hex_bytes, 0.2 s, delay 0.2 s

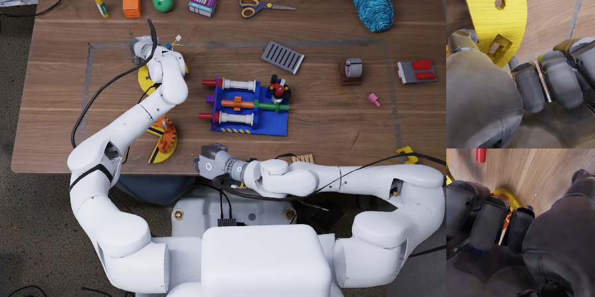R -24 1205 330, 10 84 54, 93 11 -35, 72, tips -66 -128 232, -65 -213 231, -25 -142 130, -7 -151 124, 12 -154 121. L -224 1190 643, -20 97 -16, -64 -1 77, 53, tips -58 135 229, -60 201 228, -20 146 129, -1 148 123, 18 153 118. Camera 1279, 0 96 29, 100 0 0

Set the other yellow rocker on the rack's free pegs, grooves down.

6C87387B886674B8293988008008008008008008008008008008008008008008008497837A87B480A929E77800800800800800800800800800800800800800800800
